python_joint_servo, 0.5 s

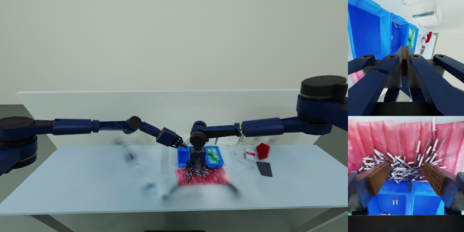R joints -6 75 -76 -90 -73 73, 437 -127 34, -1 -4 -100, -3 100 -4, 57. L joints 11 65 -67 39 -27 152, 518 -64 160, 13 -77 -62, 10 -61 78, 0. Torso joints 30. Base. Camera 18 1 696, 84 0 -54, 0 -100 0
right.servo_j([-0.105, 1.315, -1.319, -1.579, -1.266, 1.272])
right.gripper.move(0.057)
left.servo_j([0.200, 1.141, -1.172, 0.680, -0.470, 2.659])
left.gripper.move(0.000)
torso.move(0.030)
base.move(0.000, 0.000, 0.000)

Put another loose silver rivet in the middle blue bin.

right.servo_j([-0.122, 1.318, -1.310, -1.590, -1.249, 1.272])
right.gripper.move(0.050)
